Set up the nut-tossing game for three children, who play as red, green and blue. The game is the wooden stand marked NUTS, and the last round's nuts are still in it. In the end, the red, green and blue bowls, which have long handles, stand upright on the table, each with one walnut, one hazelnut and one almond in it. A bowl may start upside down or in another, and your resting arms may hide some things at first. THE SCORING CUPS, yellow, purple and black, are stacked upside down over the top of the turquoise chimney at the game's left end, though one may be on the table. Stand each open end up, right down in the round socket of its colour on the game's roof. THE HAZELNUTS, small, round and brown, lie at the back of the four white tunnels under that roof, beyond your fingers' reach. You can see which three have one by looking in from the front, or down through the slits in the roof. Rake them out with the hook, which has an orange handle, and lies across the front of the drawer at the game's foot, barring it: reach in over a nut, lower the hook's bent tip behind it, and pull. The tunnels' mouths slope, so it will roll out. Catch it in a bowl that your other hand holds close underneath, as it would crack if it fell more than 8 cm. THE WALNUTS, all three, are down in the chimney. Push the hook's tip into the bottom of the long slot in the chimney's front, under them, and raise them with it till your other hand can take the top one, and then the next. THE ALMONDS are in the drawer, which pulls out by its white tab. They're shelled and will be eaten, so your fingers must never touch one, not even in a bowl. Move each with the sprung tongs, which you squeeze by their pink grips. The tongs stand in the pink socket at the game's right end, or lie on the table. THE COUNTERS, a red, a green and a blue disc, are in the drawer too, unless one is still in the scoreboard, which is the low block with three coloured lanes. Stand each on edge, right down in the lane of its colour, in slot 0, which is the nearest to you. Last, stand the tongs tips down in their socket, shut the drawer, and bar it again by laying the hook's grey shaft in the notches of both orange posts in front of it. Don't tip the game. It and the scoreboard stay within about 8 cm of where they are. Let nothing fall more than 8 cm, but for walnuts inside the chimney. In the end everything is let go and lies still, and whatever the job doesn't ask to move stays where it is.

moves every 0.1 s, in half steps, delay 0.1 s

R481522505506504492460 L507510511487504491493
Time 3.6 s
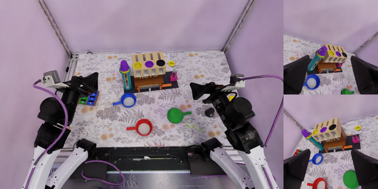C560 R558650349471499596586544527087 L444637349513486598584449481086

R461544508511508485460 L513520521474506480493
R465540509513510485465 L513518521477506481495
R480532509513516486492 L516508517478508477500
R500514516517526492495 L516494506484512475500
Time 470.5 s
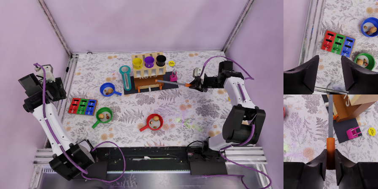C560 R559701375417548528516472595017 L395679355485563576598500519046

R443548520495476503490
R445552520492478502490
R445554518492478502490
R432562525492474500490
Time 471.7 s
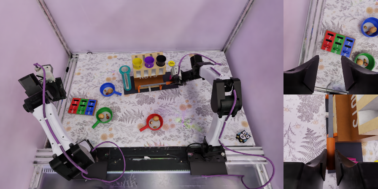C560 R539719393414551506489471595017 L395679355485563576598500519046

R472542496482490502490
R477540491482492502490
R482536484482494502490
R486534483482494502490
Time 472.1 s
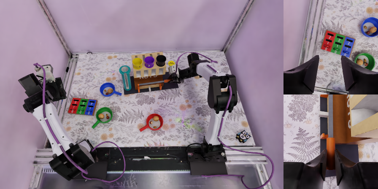C560 R537722397414552504487471595017 L395679355485563576598500519046

R486534485482494502490
R486534487483494504490
R486536485480496503490
R486532477480496503490
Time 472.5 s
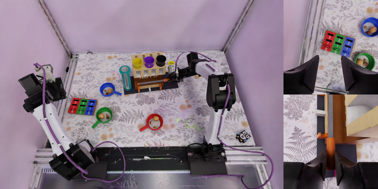C560 R537723400414551504487470594017 L395679355485563576598500519046

R488528474480496503490
R488528470480496503490
R488528470480496503490
R488528468480496503490
R488528470480496503490
R490528469480496503490
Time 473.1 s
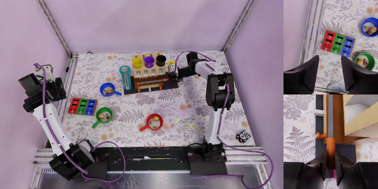C560 R536724401414551504487470595017 L395679355485563576598500519046

R491524471482496502490
R494516477486498501490
R498506484492498500490
R502498493
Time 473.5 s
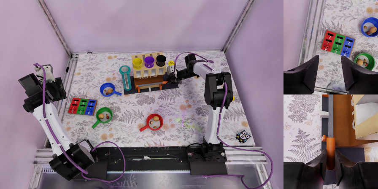C560 R535727397414550498485478597017 L395679355485563576598500519046

R504496501
R503494505
R504494507
R504494507
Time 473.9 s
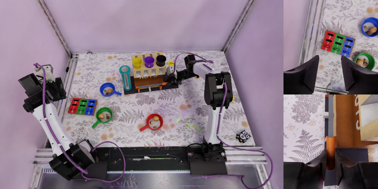C560 R535727396414550497485480597017 L395679355485563576598500519046

R504494507
R503496505
R501496504
R500496502
R500496502
R501508506500500500490
R500520508498502500490
R500522508496500499490
R500526510
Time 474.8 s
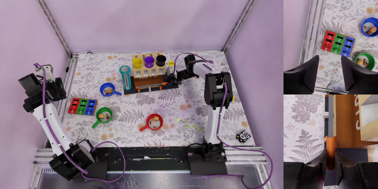C560 R535728396414550497484479597017 L395679355485563576598500519046

R500522508
R499516506
R499512506
R500512508
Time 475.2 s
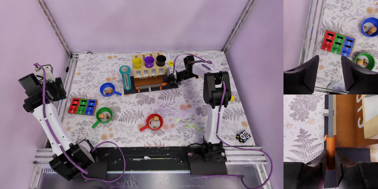C560 R535730397414550496484481597017 L395679355485563576598500519046

R501514504498502499490
R500514502496502499490
R500514502
R501516504
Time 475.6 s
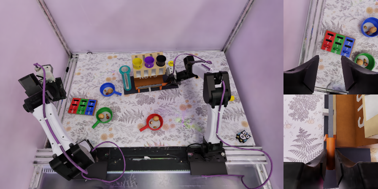C560 R535731397414550496484481597017 L395679355485563576598500519046

R503514503
R505514505
R504512507
R502512510
R503514505
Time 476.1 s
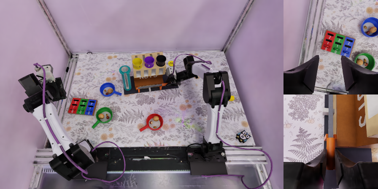C560 R535732397414550496484481597017 L395679355485563576598500519046

R504514501
R504514501
R503516503496502499490
R505518503
R505520503494502499490
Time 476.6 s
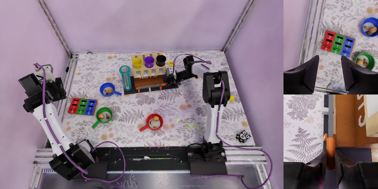C560 R535733398414550496484482597017 L395679355485563576598500519046

R505518503
R505514503
R503510503
R503508503
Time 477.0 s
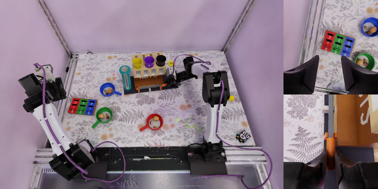C560 R535734398414550495484483597017 L395679355485563576598500519046

R503508503
R503508503
R502506501
R502504501
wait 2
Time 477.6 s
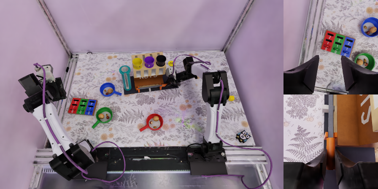C560 R535735398414550495485484597017 L395679355485563576598500519046

R502504501
R502506501
R504510501498502499490
R504512501
R502514501
R502516501496502499490
R502516501
R502512500
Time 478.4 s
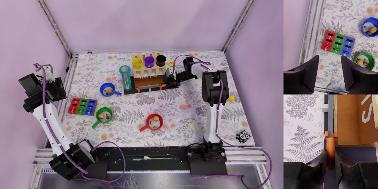C560 R535736398413549494485485598017 L395679355485563576598500519046

R502508500
R502506500
R502506501
R502506500
R502506500
R502506500
R502506500
R502506500
R502506501
R502506500
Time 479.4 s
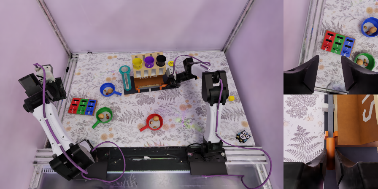C560 R535736398413549494485485598017 L395679355485563576598500519046

R502504501
R502500500501500496514
R502496500501500496513
R502496500501500498512
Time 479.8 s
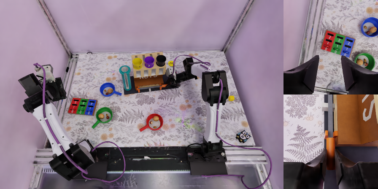C560 R536737398414552495486486598028 L395679355485563576598500519046

R497490497
R494464485499496506500
R494442475498494507500
R503416454498494507500
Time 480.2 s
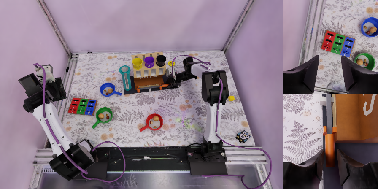C560 R536738399416553496487487598029 L395679355485563576598500519046

R510392440500492508500
R527368423506494509500
R542364401506496509500
R532402414502494510500
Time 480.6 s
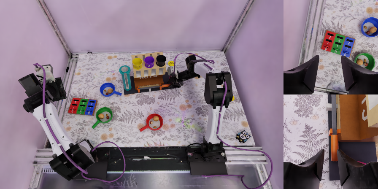C560 R541725392416554497487487598029 L395679355485563576598500519046

R514438441500494510500
R495470464500492510500
R488486470498492511500
R487486472498492511500
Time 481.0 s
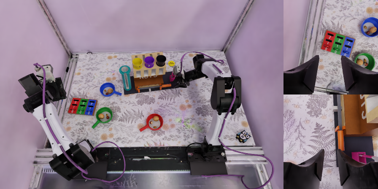C560 R545720388416555498489485598029 L395679355485563576598500519046

R486482475500492510500
R487480479500492510500
R488480484500494510500
R489480490502496508500
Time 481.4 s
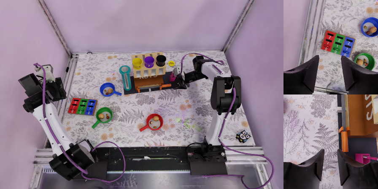C560 R544720385415553495486487598029 L395679355485563576598500519046

R491482496503498505500
R496488499
R496494501
hold
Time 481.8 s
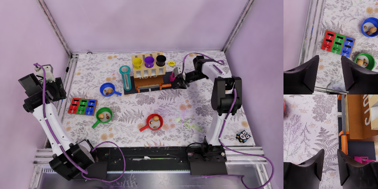C560 R543717385414550495486484598029 L395679355485563576598500519046

R498506500
R500508500
R500506502
R500506502
R501504504
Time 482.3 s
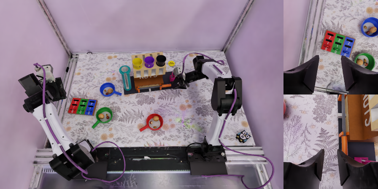C560 R543717384414550495485485598029 L395679355485563576598500519046

R501504504
R501504504
R501504504
R501504504
R502504501
R502504501
R502504501
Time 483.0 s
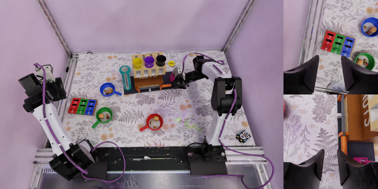C560 R543717385414550495485484598029 L395679355485563576598500519046

R502504501
R502504501
R502504501
R502504501
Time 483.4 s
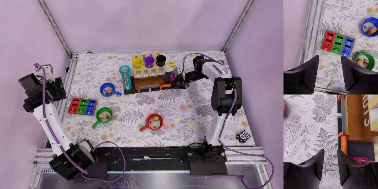C560 R543717385414550495485484598029 L395679355485563576598500519046

R502504501
R502504501
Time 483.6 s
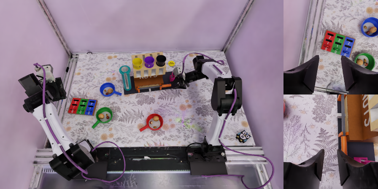C560 R543717385414550495485484598029 L395679355485563576598500519046

done
